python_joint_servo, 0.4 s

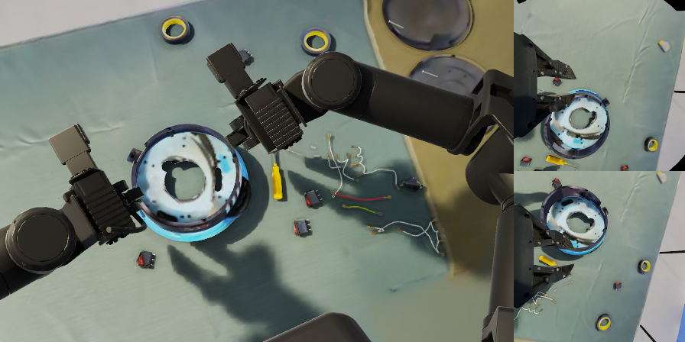R joints -72 -38 72 -94 -137 51 -71, 501 -91 139, 32 10 -94, 29 -96 0, 36. L joints -110 49 -122 -123 160 0 67, 434 166 144, 28 7 -96, 22 -98 0, 35. Camera 139 11 1044, 30 -10 -95, -32 -95 0
right.servo_j([-1.261, -0.665, 1.253, -1.641, -2.398, 0.894, -1.244])
right.gripper.move(0.036)
left.servo_j([-1.924, 0.855, -2.134, -2.145, 2.794, -0.002, 1.172])
left.gripper.move(0.035)

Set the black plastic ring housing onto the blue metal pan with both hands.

right.servo_j([-1.279, -0.678, 1.246, -1.643, -2.417, 0.910, -1.251])
left.servo_j([-1.949, 0.881, -2.129, -2.156, 2.806, 0.018, 1.181])
left.gripper.move(0.036)
